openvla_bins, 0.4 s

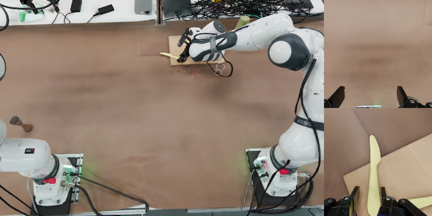R 114 -307 1263, -45 21 87, 41 -81 41, 38. L -480 -399 867, 6 58 81, 100 -7 -3, 85. Camera 1036, -1 -44 -90

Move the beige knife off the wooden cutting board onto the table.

128 128 128 128 128 128 114 128 128 128 128 128 128 255
